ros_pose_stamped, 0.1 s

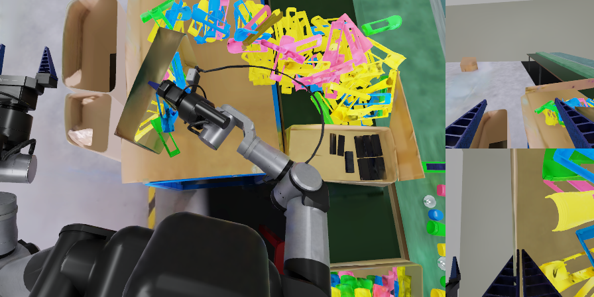R 479 271 280, 45 86 -22, -2 -24 -97, 6. L 416 505 483, 99 15 7, 15 -99 -1, 103. Camera 177 -28 1015, 19 4 -98, 21 -98 0
right_pose: {position: {x: 0.4792, y: 0.2714, z: 0.2796}, orientation: {x: -0.765, y: 0.150, z: -0.178, w: 0.600}}
right_gripper: {position: 0.0061}
left_pose: {position: {x: 0.4160, y: 0.5055, z: 0.4826}, orientation: {x: -0.682, y: -0.050, z: -0.727, w: 0.059}}
left_gripper: {position: 0.1034}

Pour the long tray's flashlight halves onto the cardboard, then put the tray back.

right_pose: {position: {x: 0.4753, y: 0.2626, z: 0.2826}, orientation: {x: -0.738, y: 0.170, z: -0.179, w: 0.628}}
right_gripper: {position: 0.0000}
left_pose: {position: {x: 0.4160, y: 0.5054, z: 0.4826}, orientation: {x: -0.682, y: -0.050, z: -0.727, w: 0.058}}
